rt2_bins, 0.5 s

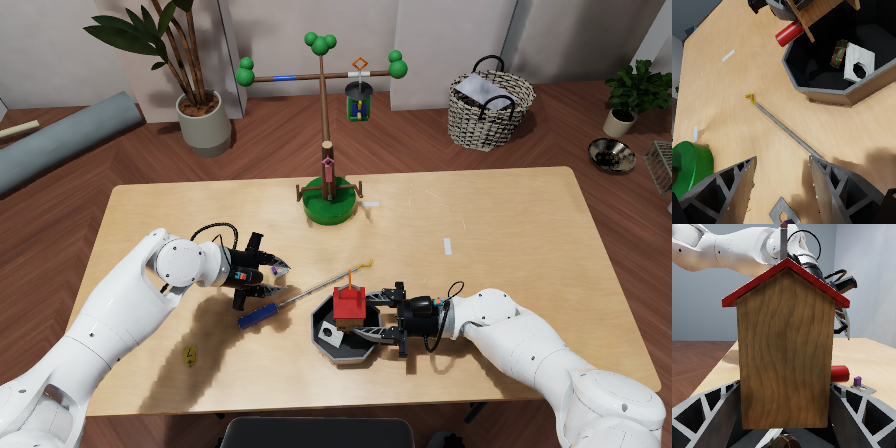R 403 -40 96, 2 100 -1, 100 -2 0, 50. L 490 104 87, 22 -69 -69, -82 25 -52, 36. Camera 5 -15 974, 57 1 -82, 1 -100 -1

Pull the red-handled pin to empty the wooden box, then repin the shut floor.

0 128 128 128 128 128 128 227 127 103 139 163 101 68 144
